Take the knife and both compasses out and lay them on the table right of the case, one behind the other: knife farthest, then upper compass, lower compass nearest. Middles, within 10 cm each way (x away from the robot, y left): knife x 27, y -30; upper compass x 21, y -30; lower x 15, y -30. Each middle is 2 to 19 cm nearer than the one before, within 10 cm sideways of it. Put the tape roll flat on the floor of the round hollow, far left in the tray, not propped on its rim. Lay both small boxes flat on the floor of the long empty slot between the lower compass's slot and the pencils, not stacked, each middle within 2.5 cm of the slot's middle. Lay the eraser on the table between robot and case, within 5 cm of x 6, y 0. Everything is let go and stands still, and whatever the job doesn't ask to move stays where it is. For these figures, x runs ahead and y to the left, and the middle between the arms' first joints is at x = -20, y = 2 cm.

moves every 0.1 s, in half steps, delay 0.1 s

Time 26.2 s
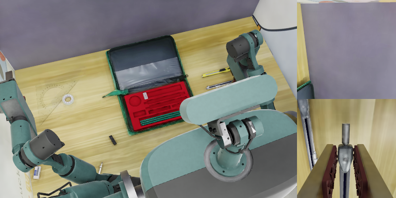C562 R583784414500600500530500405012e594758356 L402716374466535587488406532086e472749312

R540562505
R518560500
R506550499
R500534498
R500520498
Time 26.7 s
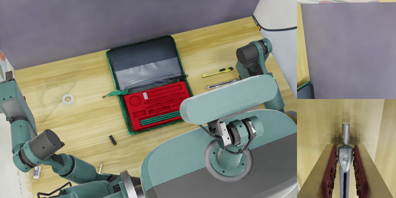C562 R588797414500600500529500404012e601761353 L402716374466535587488406532086e472749312

R500510500
hold
hold
hold
R500500500500500500517
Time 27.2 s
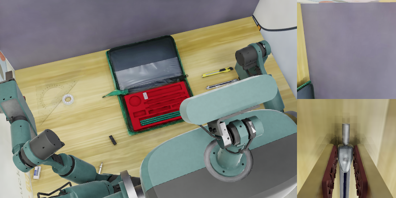C562 R588798414500600500529500404012e602762352 L402716374466535587488406532086e472749312

R500500500500500502517
R500500500500500500507
hold
hold
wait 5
R500484500 L503514506492506501481
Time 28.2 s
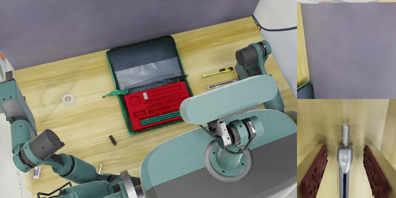C562 R588799414500600500529500404029e602761353 L402716374466535587488406532086e469749312

R500468500 L506528513486510502481
R492462499498494500540 L514556530471522504492
R486460498496486499540 L522582543455534506500
R473460494493466495540 L523596550446538509500
R463460491487446492525 L527602554444542510500
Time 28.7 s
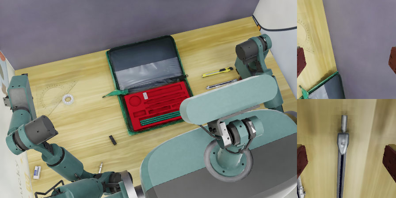C562 R585789413502600496542496409079e599759358 L407734383484561577503422562068e457750315

R457460490485438490507 L529604554444542510500
R451460489485434490500 L525602554444542509500
R449458489483432490500 L525604554442542508500
R449458489483432490500 L525604552442542508500
R449458489485432490500 L527602554442542508500
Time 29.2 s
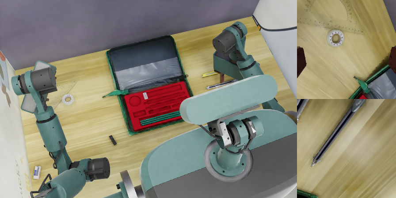C562 R572779410517598486586478454086e591751369 L415764398501593536540467586068e442743324

R449456489485432490500 L525598554444542510500
R449458489483434490500 L516582543456532508500
R447458489483432490500 L512570532467522506500
R449458489485432490500 L505544519486512502500
R449456489485432490500 L501528506
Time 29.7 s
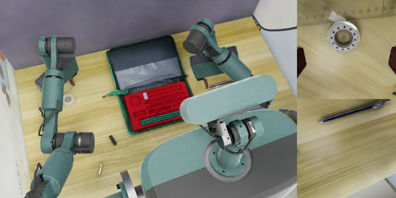C562 R558767407535593489593468520086e581740376 L419785407500600500563500578068e434728336

R449456489485432490500 L500516502
R451458489485434490500
R457464492487444490500
R463468493489452492500
R475480494493468495500
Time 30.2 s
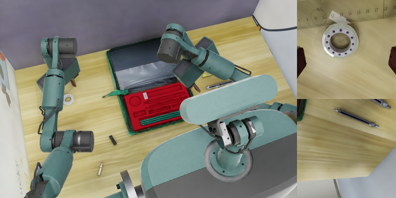C562 R546757404546589500562468571086e572729378 L419787408500600500563500578068e433727337

R484488498496480497500
R494494499498490498500e502488512
Re504492513
hold
hold
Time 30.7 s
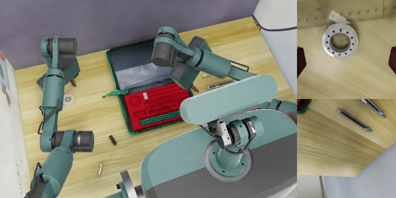C562 R544756404548588502555468577086e571726379 L419787408500600500563500578068e433727337

hold
hold
hold
L499512496500500500491
L497524492500500500491
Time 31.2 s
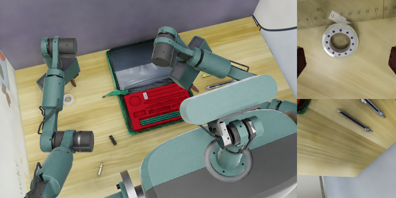C562 R544756404548588503555468577086e571726379 L419788408500600501563499578063e433728336

L497540490
L497550490
L497540492
L499526496
L500512500
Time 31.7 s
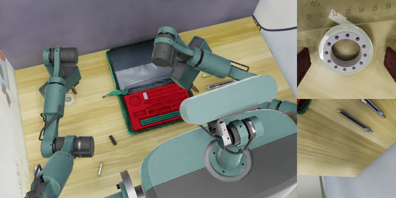C562 R544756404548588503555468577086e571726379 L419797406501600500563499578060e433731334

hold
hold
hold
hold
L500500500500500500476
L500500500500500500476
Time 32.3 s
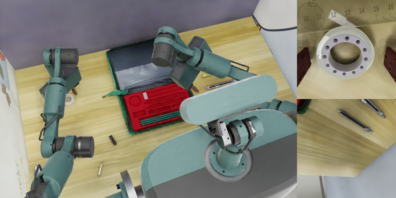C562 R544756404548588503555468577086e571726379 L419798406501600500563499578047e433731334

L500500500500500500489
L500500500500500500492
L500500500500500500493
L500500500500500500493
hold
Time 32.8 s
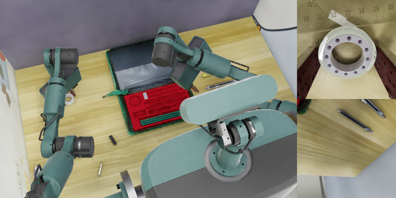C562 R544756404548588503555468577086e571726379 L419798406501600500563499578043e433731334

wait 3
L500486500
L500474500
L502450500
L506432501
L516446500502510500490
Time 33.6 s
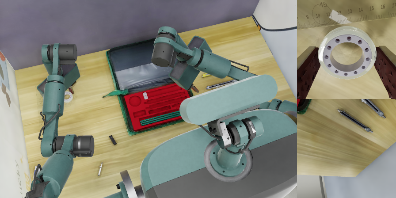C562 R544756404548588503555468577086e571726379 L419788405501600500563500578043e434731334

L526466500502520500490
L555486499500542500490
L579496499500560500490
L591498496500566500490
L598500495498568500490
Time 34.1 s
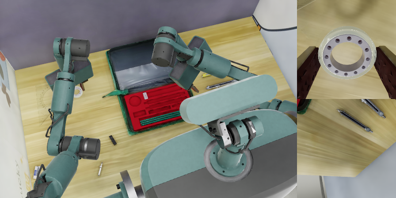C562 R544756404548588503555468577086e571726379 L434783405500600501590500544043e439732335

L600502495498568500490
L597500497500568500490
L599500497500570500490
L597500497500570500490
L600502495500570500490
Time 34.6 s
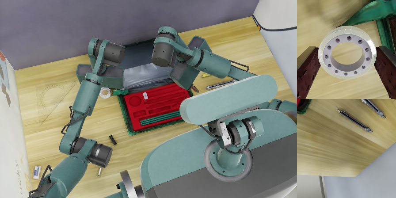C562 R544756404548588503555468577086e571726379 L461783405500600501598500478043e448732335

L600500495500568500490
L583502497500560500490
L567504499500552500490
L545520498500532500490
L528532500500514498490
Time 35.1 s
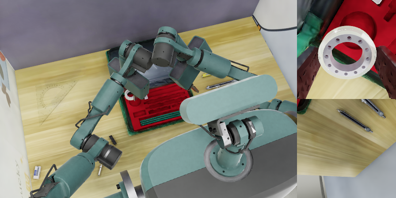C562 R544756404548588503555468577086e571726379 L482785404500600501574501433043e454729337

L512532500500506500490
L504528499
L500516500
hold
hold
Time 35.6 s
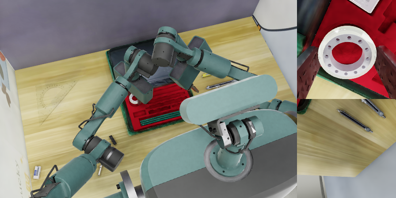C562 R544756404548588503555468577086e571726379 L483791404500600500573500432043e456730336

hold
L498510498
L495522495
L500522498
L504516501
L502508500
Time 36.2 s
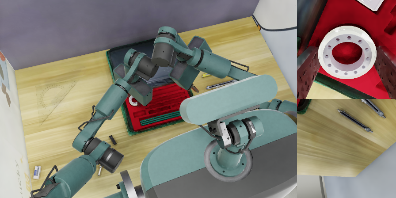C562 R544756404548588503555468577086e571726379 L483795404500600500573500432043e455731335

hold
hold
hold
L500500500500500500514
L500500500500500500507
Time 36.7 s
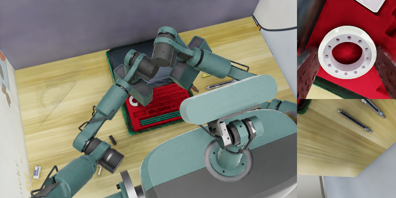C562 R544756404548588503555468577086e571726379 L483795403500600500573500432050e456731335

hold
hold
hold
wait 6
R500500500497510504500 L500484500
R502500500495518507500 L502468500
